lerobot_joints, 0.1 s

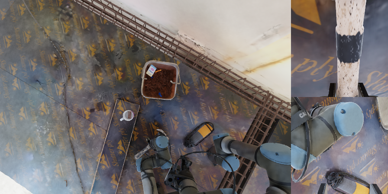R joints -18 -84 -72 -120 78 35, 302 2 471, 19 -17 -97, 58 -77 25, 55. L joints -107 -99 -121 -63 106 64, 366 131 54, -15 31 -94, -98 -14 11, 29. Camera 637 19 1281, 7 -4 -100, -51 -86 0
{"right_j1.pos": -18.5, "right_j2.pos": -84.5, "right_j3.pos": -72.4, "right_j4.pos": -120.3, "right_j5.pos": 78.2, "right_j6.pos": 35.0, "right_grip.pos": 63, "left_j1.pos": -106.7, "left_j2.pos": -99.1, "left_j3.pos": -121.4, "left_j4.pos": -63.4, "left_j5.pos": 106.3, "left_j6.pos": 64.0, "left_grip.pos": 33}

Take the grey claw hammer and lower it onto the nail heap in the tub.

{"right_j1.pos": -18.5, "right_j2.pos": -84.5, "right_j3.pos": -72.4, "right_j4.pos": -120.3, "right_j5.pos": 78.2, "right_j6.pos": 35.0, "right_grip.pos": 64, "left_j1.pos": -104.4, "left_j2.pos": -98.6, "left_j3.pos": -115.9, "left_j4.pos": -73.8, "left_j5.pos": 99.4, "left_j6.pos": 54.1, "left_grip.pos": 0}
